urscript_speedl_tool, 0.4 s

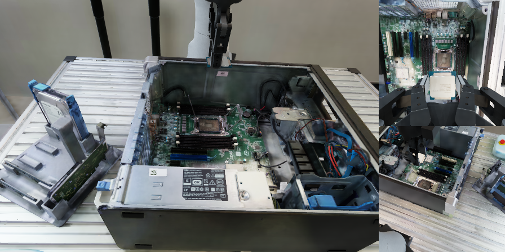R 66 225 448, 1 100 -2, -1 2 100, 42. Camera 459, 4 70 71, 100 -5 0

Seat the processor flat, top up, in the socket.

speedl(in_tool([-0.001, -0.001, 0.009, 0.00, 0.01, 0.01]), a=5)
rq_move(249)
